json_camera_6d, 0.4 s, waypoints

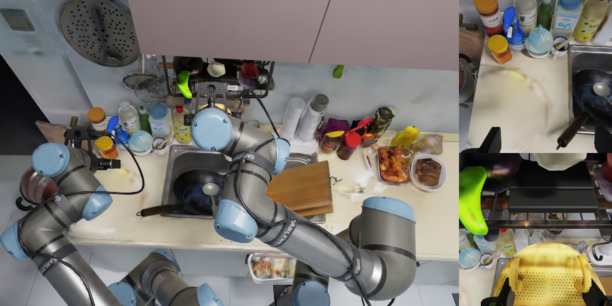R -44 -101 871, -2 -21 98, 100 0 2, 67. L -405 37 998, -2 6 100, 100 -1 2, 88. Camera 1314, 4 -52 -85
{"right": {"position": [-0.044, -0.101, 0.871], "rotation": [0.006, -0.977, -0.214, 1.000, 0.001, 0.025], "gripper": 0.067}, "left": {"position": [-0.405, 0.037, 0.998], "rotation": [-0.011, -0.998, 0.059, 1.000, -0.009, 0.024], "gripper": 0.088}}

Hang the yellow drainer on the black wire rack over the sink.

{"right": {"position": [-0.047, -0.131, 0.890], "rotation": [-0.007, -0.979, -0.204, 1.000, -0.012, 0.024], "gripper": 0.028}, "left": {"position": [-0.405, 0.037, 0.998], "rotation": [-0.011, -0.998, 0.059, 1.000, -0.009, 0.023], "gripper": 0.088}}
